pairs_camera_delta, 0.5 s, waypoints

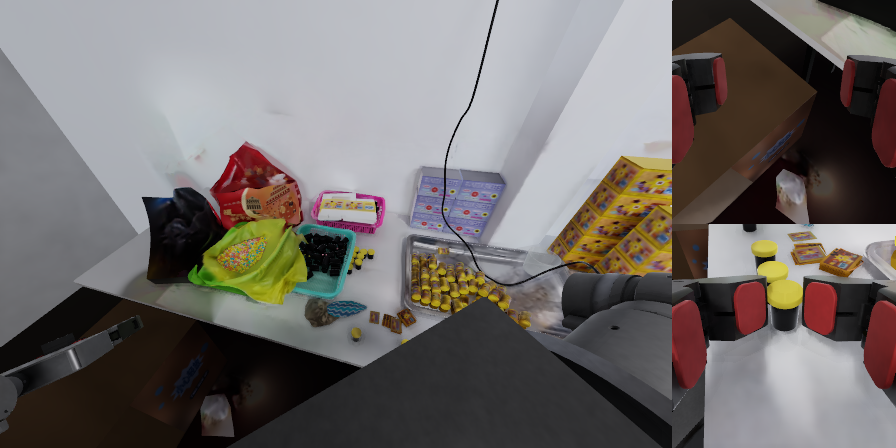R 312 377 663, -77 8 64, 49 -56 67, 9. L -656 318 661, -34 13 93, 88 -30 36, 106. Base. Head -27 38. Camera 756, -2 -78 -63

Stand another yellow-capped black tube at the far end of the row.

R: position x=+0 y=+7 z=+6 rotation rx=+0.0 ry=-0.2 rz=-0.1 grip=+34 | L: position x=+0 y=+0 z=+0 rotation rx=+0.0 ry=-0.1 rz=-0.2 | base forward=+0 left=+0 turn_left=+0.0 | head pan=+0.1 tilt=-0.1
